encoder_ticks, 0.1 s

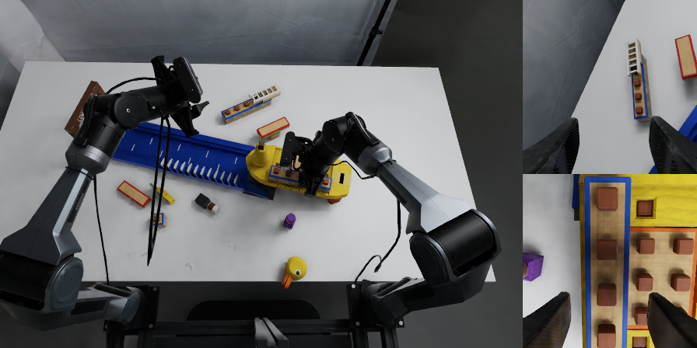R joints 42 99 -71 8 62 -55, 295 -126 127, 3 18 -98, 97 -24 -1, 53. L joints -18 90 -82 -25 40 72, 420 124 284, 64 -45 -62, -77 -39 -51, 49. Camera -6 2 851, 38 -2 -92, -1 -100 2
2527,3179,1244,2142,2751,1421,53,1841,3071,1111,1765,2508,2872,49

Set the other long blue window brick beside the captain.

2524,3163,1216,2135,2799,1425,53,1850,3151,1060,1720,2533,2883,52
